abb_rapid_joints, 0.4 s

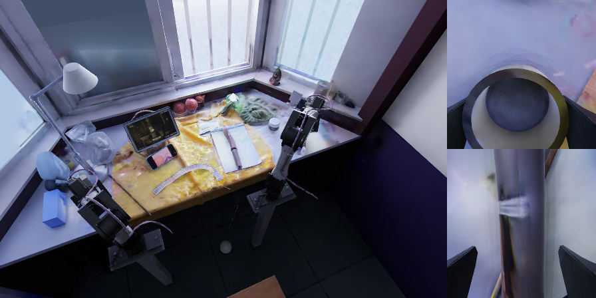R joints -55 102 70 -24 -10 -15, 263 -662 75, 47 -35 -81, -59 -81 1, 77. L joints 29 75 29 -4 6 6, 266 462 29, 61 22 -76, 35 -93 1, 82. Camera -423 92 1101, 56 -22 -80, -37 -93 0
T_ROB_R: MoveAbsJ [-54.8,101.7,70.0,-23.7,-10.4,-15.1], vmax, fine, tool0;
T_ROB_R: g_MoveTo 77.2;
T_ROB_L: MoveAbsJ [29.1,75.2,29.3,-3.8,6.0,5.9], vmax, fine, tool0;
T_ROB_L: g_MoveTo 81.7;

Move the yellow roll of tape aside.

T_ROB_R: MoveAbsJ [-54.8,107.2,70.3,-19.0,-10.7,-16.2], vmax, fine, tool0;
T_ROB_R: g_MoveTo 77.9;
T_ROB_L: MoveAbsJ [29.2,73.6,28.9,-5.2,6.0,6.0], vmax, fine, tool0;
T_ROB_L: g_MoveTo 87.0;
